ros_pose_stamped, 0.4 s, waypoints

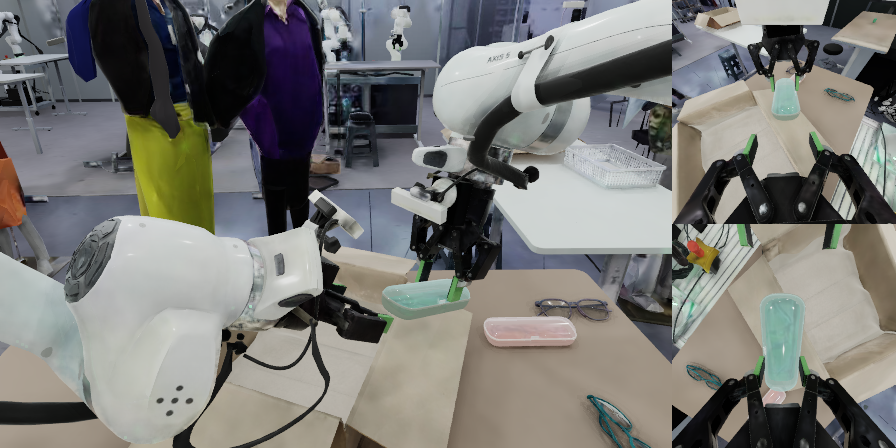R 465 -150 185, -21 23 -95, 76 65 -1, 56. L 377 -36 210, 55 -63 -54, -75 -66 0, 84. Camera -99 -18 565, 90 3 -44, 3 -100 -2
right_pose: {position: {x: 0.4651, y: -0.1504, z: 0.1847}, orientation: {x: -0.417, y: -0.896, z: -0.062, w: 0.144}}
right_gripper: {position: 0.0563}
left_pose: {position: {x: 0.3768, y: -0.0363, z: 0.2099}, orientation: {x: 0.799, y: -0.364, z: 0.436, w: 0.196}}
left_gripper: {position: 0.0839}

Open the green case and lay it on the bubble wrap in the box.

right_pose: {position: {x: 0.4650, y: -0.1503, z: 0.1846}, orientation: {x: -0.416, y: -0.896, z: -0.062, w: 0.144}}
right_gripper: {position: 0.0429}
left_pose: {position: {x: 0.3762, y: -0.0451, z: 0.2107}, orientation: {x: 0.795, y: -0.367, z: 0.440, w: 0.199}}
left_gripper: {position: 0.0836}
